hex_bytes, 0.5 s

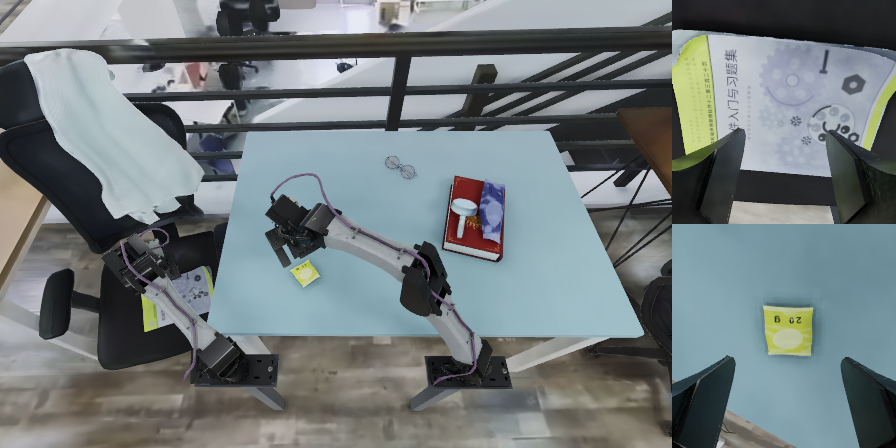R -108 847 465, -30 87 40, 83 3 56, 86. L -621 1169 529, -18 90 41, 91 0 40, 66. Camera 974, -1 84 55, 100 1 0

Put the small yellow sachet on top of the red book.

8018007F67F88067F20087FF7F9802800814815414
